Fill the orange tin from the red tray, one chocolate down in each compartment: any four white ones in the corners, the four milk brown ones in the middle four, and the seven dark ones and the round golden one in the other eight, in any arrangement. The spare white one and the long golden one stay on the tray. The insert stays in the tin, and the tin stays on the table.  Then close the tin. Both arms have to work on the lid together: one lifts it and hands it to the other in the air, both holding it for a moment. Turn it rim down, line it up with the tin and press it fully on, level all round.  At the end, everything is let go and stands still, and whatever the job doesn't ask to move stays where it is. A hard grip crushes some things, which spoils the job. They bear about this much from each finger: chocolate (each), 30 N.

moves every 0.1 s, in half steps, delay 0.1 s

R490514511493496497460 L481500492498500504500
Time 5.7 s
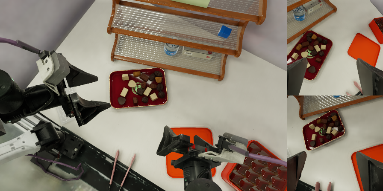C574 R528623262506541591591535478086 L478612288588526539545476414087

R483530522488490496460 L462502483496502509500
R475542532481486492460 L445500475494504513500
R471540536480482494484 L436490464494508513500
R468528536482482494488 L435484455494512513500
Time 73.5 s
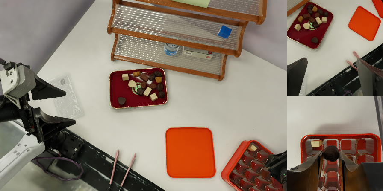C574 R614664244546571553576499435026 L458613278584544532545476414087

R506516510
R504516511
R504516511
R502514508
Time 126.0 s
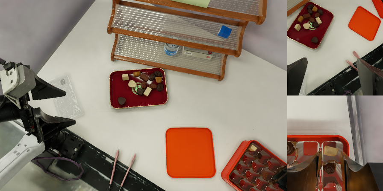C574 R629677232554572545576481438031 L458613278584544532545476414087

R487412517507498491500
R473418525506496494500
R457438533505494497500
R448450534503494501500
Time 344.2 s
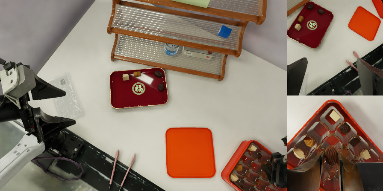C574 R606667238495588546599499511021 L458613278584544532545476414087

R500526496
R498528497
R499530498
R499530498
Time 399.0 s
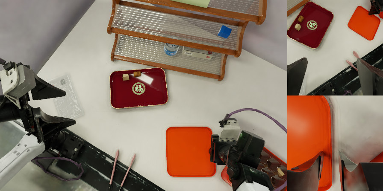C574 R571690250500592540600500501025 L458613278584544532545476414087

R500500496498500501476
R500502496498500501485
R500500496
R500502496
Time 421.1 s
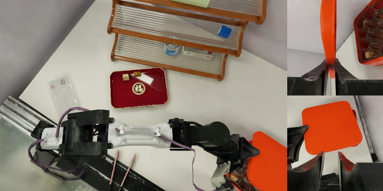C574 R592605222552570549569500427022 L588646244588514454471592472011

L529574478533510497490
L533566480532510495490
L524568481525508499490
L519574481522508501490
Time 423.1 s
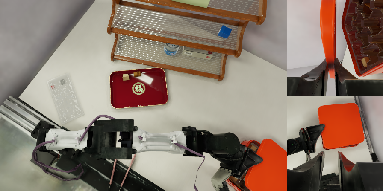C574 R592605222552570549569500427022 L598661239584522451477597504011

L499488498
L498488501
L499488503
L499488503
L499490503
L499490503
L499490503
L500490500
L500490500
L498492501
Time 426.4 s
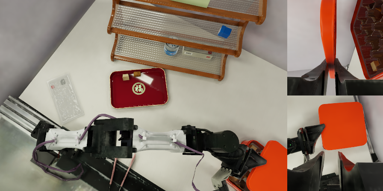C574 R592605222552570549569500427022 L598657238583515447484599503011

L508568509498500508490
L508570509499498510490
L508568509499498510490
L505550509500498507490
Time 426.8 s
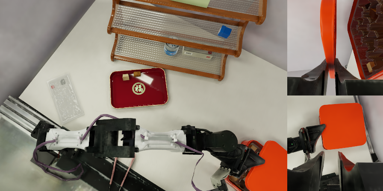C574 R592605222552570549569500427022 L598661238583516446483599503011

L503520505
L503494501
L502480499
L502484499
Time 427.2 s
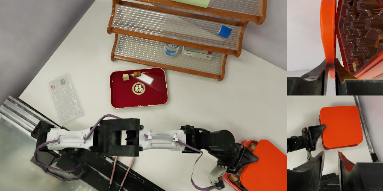C574 R592605222552570549569500427022 L598668239583518447480598502011

L499490498
L499490498
L500492500
L499492498
L499492498
L499492498
L500492500
L500492500
L500494500
L500494500
L500494500
L500494500
L500494500
L500494500
L501494502
L495494499
L490496495
L487496494
L484498493
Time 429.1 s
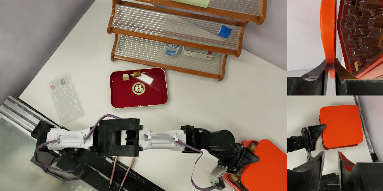C574 R592605222552570549569500427022 L598667239583518447480598502011

L483496491500502500490
L485496490
L482496490
L479498489
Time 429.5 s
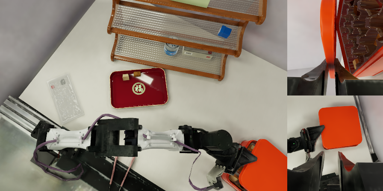C574 R592605222552570549569500427022 L596667239583518448480598502011

L481498488
L480496486
L480496486
L482498485
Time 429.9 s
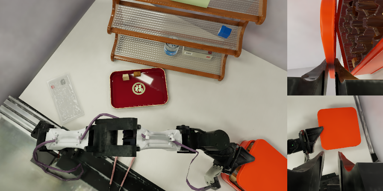C574 R592605222552570549569500427022 L594667239583518448480598502011

L487498487
L493500488
L493506492501502497490
L492512495503502493490
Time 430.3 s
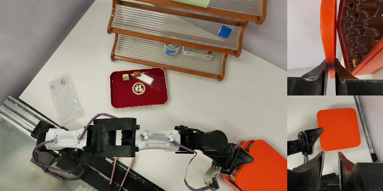C574 R592605222552570549569500427022 L593666239583517447481598502011

L492512495504502495490
L493514500505502492490
L494520501507502491490
L494522501505502492490
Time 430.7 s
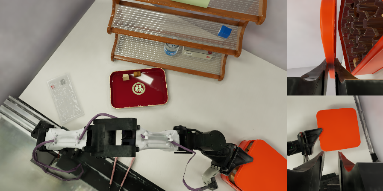C574 R592605222552570549569500427022 L593666239584515447484599502011

L494528501507502491490
L494536501507502491490
L492548502508502493490
L492558502508504493490
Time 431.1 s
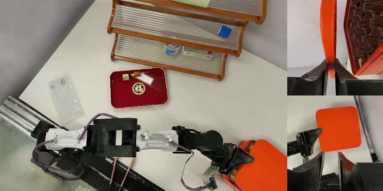C574 R592605222552570549569500427022 L592664239585510447490599503011

L492562502508504498490
L494568501507504503490
L492578498505504509490
L492586498504504511490
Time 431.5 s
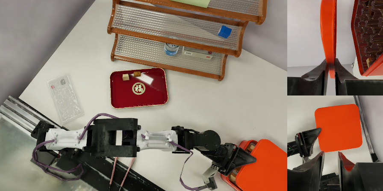C574 R592605222552570549569500427022 L592661239585505447497600505011

L492588498504504511490
L493590500504504511490
L492588498504504511490
L492588498503504512490
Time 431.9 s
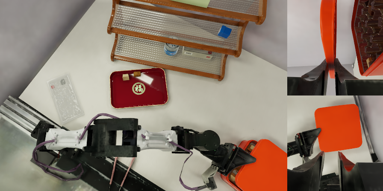C574 R592605222552570549569500427022 L592661239585505447498600505011

L492586498503504512490
L493584497503504512490
L493580497503504512490
L495558499502502511490
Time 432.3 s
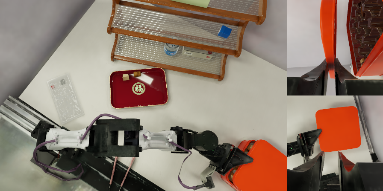C574 R592605222552570549569500427022 L592667238584507447496600506011

L496522500
L498502501
hold
L501496502
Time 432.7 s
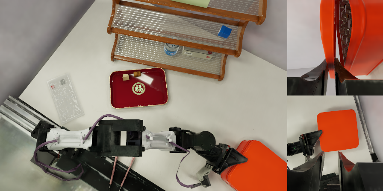C574 R592605222552570549569500427022 L591672238584509446494600506011

L501488502500500507490
L501486502500500507490
L502482499499500510490
L503476498497500511490
L502472496498500513490
L504466495497498514490
L503462493497498514490
L505462492495498515490
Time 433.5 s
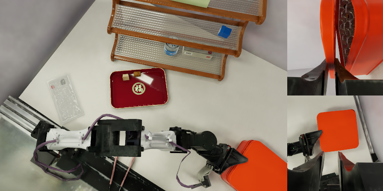C574 R592605222552570549569500427022 L591671238583511446491599507011

L510460497494498513490
L516460500494498513490
L516460500494496513490
L518462499493496511490
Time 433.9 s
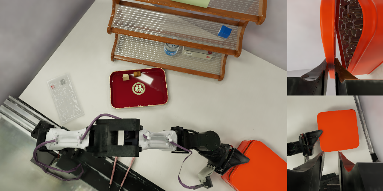C574 R592605222552570549569500427022 L592670238583514446488599507011

L521464499495496510490
L522464501493496509490
L524464504493496509490
L524468504492496507490
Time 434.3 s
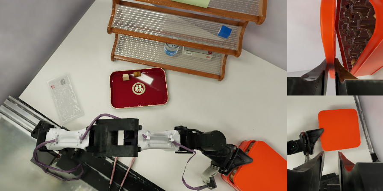C574 R592605222552570549569500427022 L594668238582517446484598506011

L525468506493494504490
L524476504492494502490
L520490506494494501490
L519500508495494503490
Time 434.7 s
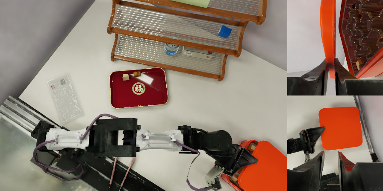C574 R592605222552570549569500427022 L596665238582518446482598505011

L515506505495496503490
L513502506494496501490
L512492504495496499490
L512484504495496496490
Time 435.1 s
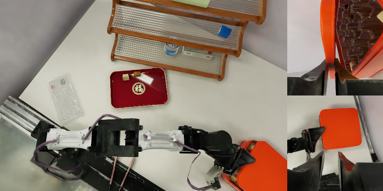C574 R592605222552570549569500427022 L596669238582520446480598505011

L512482504496496498490
L508482505495496496490
L505482504495496496490
L500482504496496498490
L496484505496496498490
L493484504496496498490
L491482505495496499490
L493480504496496500490
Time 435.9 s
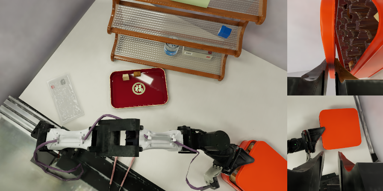C574 R592605222552570549569500427022 L595670238582518446481598505011

L496478505497496502490
L498478504495496503490
L499476505495496503490
L498476504495496503490
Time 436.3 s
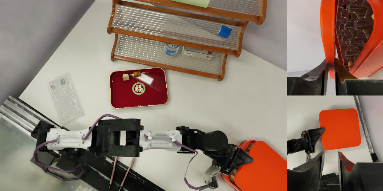C574 R592605222552570549569500427022 L595671238582517446482598505011

L499476505495496503490
L499478503495496503490
L500478504497496502490
L501482502
L501484502
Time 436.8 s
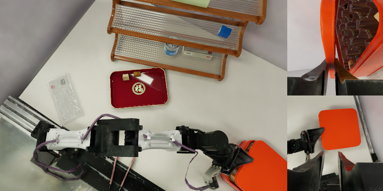C574 R592605222552570549569500427022 L594670238582518446480598503011

L503488501
L503488501
L503490501
L503490501
L502490499
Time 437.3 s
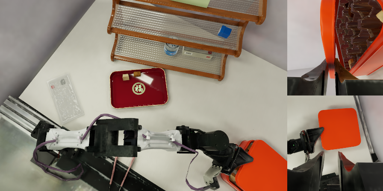C574 R592605222552570549569500427022 L594669239583519447479598502011

L502490499
L502490499
L503490501
L502490499
L502490499
L502490499
L503490501
L503490501
L503490501
L502492499
L502492499
L502494499
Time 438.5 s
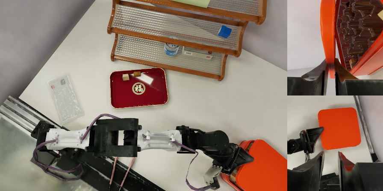C574 R592605222552570549569500427022 L595669239583518447480598502011

L502496499
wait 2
L498498497
L494498494
L490498492500502500490
L488500491
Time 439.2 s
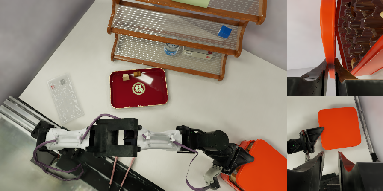C574 R592605222552570549569500427022 L595668239583517447481598503011

L484506493499504503490
L481512492
L486518492
L489518493
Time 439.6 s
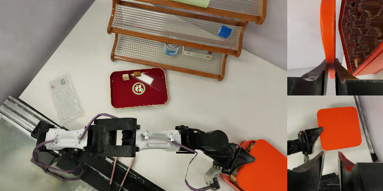C574 R592605222552570549569500427022 L594666239583517447482598503011

L490520492
L490520492
L490522492
L490524492
L490528492500504504490
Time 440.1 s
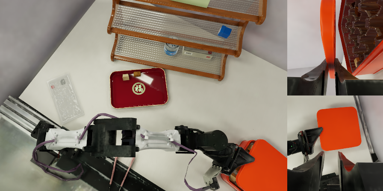C574 R592605222552570549569500427022 L594666239583516447482598503011

L490532495501504502490
L491534496
L490538499503504501490
L491542501
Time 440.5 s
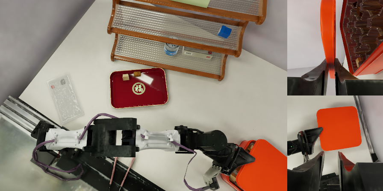C574 R592605222552570549569500427022 L594665239584515447485599503011

L489548502504504502490
L490554499505504504490
L488558496505504504490
L489562497503504505490
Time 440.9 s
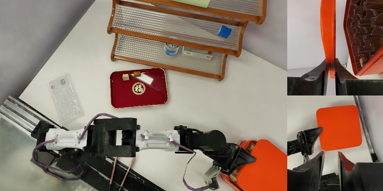C574 R592605222552570549569500427022 L594664239584512447489599505011

L489566497503504505490
L489570497504504507490
L489574497504504507490
L489582497503504510490
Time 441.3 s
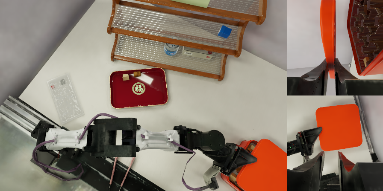C574 R592605222552570549569500427022 L593662239585510448493599507011

L489586497503504510490
L489588497502504511490
L489590497501504513490
L489594497500504516490
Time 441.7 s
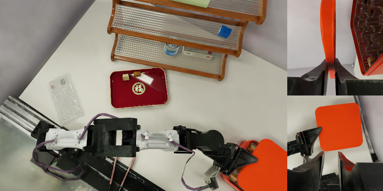C574 R592605222552570549569500427022 L593661239585508448496600509011

L489596497500504516490
L489598497501504518490
L490592499500504516490
L493570500499504514490
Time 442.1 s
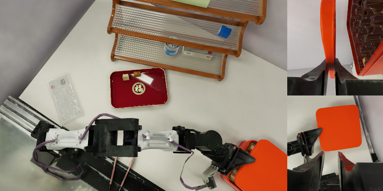C574 R592605222552570549569500427022 L593666239584510447494599509011

L496532500500502507490
L499508503
L501506502
L501506502
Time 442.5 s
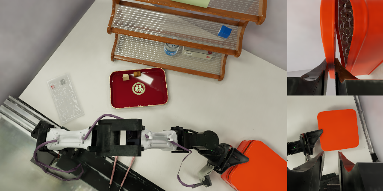C574 R592605222552570549569500427022 L592672238583512446492599509011

L501506502
L500506500
L500506500
L501506502
L500506500
L500506500
L500506500
L500506500
L500506500
L500506500
L500506500
L500506500
L498506501
L498506501
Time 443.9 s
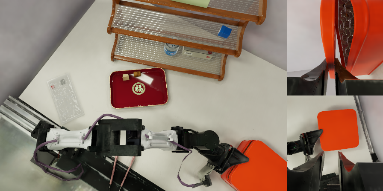C574 R592605222552570549569500427022 L592672238583512446492599509011

L499500498499500505490
L500496496497498507490
L500492496495498508490
L500484493495498508490
L501480490495498510490
L500478488495498510490
L501476490495496510490
